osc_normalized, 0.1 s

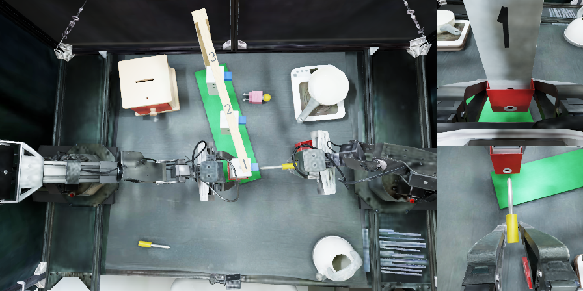R 31 -154 146, -6 68 -73, 100 7 -2, 14. L 17 -8 122, 4 -88 -48, -100 -5 1, 49. Camera 3 2 851, 11 5 -99, 1 -100 -5

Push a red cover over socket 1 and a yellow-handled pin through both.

[0.000, 0.000, 0.000, 0.000, 0.000, 0.000, 1.00, 0.003, -0.005, 0.026, 0.016, 0.029, -0.010, -0.16]
